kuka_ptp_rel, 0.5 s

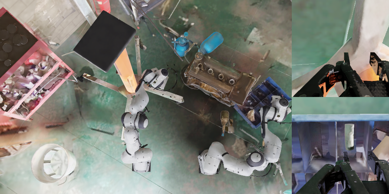R joints -110 63 83 -98 -64 101 -59, 411 -804 178, -1 0 -100, -65 76 1, 37. L joints 9 41 -31 -87 48 105 -108, 668 239 145, -2 46 -89, -93 32 19, 40. Camera 1 7 2567, 21 10 -97, 2 -99 -10

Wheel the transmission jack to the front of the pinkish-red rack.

R: GRIP(37.0)
L: PTP_REL {A1 -4.27, A2 10.23, A3 4.02, A4 13.30, A5 1.21, A6 -1.04, A7 -1.37}
L: GRIP(40.4)
